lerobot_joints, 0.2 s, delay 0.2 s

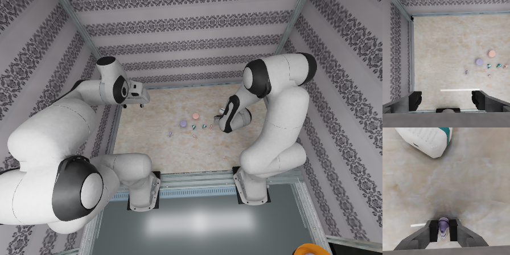R joints 7 23 2 -158 -11 179 68, 347 -241 16, -4 0 -100, -8 -100 0, 15. L joints 0 -39 0 -158 1 121 46, 333 309 328, 2 1 -100, -2 -100 -1, 78. Camera -191 -2 981, 49 1 -87, -5 -100 -5
{"right_j1.pos": 6.5, "right_j2.pos": 22.8, "right_j3.pos": 1.6, "right_j4.pos": -158.1, "right_j5.pos": -10.8, "right_j6.pos": 178.9, "right_j7.pos": 68.0, "right_grip.pos": 19, "left_j1.pos": -0.3, "left_j2.pos": -38.8, "left_j3.pos": 0.1, "left_j4.pos": -158.3, "left_j5.pos": 1.0, "left_j6.pos": 120.5, "left_j7.pos": 45.6, "left_grip.pos": 100}

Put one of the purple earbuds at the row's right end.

{"right_j1.pos": 8.1, "right_j2.pos": 22.6, "right_j3.pos": -0.4, "right_j4.pos": -158.7, "right_j5.pos": -13.0, "right_j6.pos": 181.3, "right_j7.pos": 68.9, "right_grip.pos": 15, "left_j1.pos": -0.3, "left_j2.pos": -38.8, "left_j3.pos": 0.1, "left_j4.pos": -158.3, "left_j5.pos": 1.0, "left_j6.pos": 120.5, "left_j7.pos": 45.6, "left_grip.pos": 100}
